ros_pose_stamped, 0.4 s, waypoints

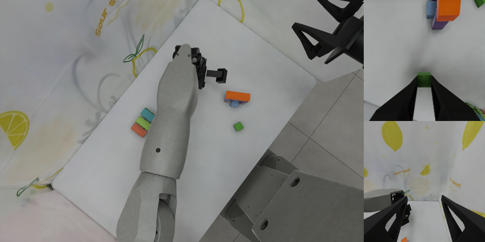R 354 -328 437, 99 1 -11, 1 -100 0, 74. L 481 -181 63, -20 -10 -98, -47 88 1, 28. Camera 406 17 839, 4 -6 -100, -79 -61 0
right_pose: {position: {x: 0.3544, y: -0.3285, z: 0.4366}, orientation: {x: -0.743, y: -0.005, z: -0.669, w: 0.005}}
right_gripper: {position: 0.0745}
left_pose: {position: {x: 0.4807, y: -0.1808, z: 0.0632}, orientation: {x: 0.243, y: -0.964, z: 0.023, w: 0.108}}
left_gripper: {position: 0.0278}

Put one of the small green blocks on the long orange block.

right_pose: {position: {x: 0.3545, y: -0.3285, z: 0.4368}, orientation: {x: -0.743, y: -0.005, z: -0.669, w: 0.005}}
right_gripper: {position: 0.0750}
left_pose: {position: {x: 0.4031, y: -0.2020, z: 0.1493}, orientation: {x: 0.254, y: -0.961, z: 0.033, w: 0.103}}
left_gripper: {position: 0.0000}
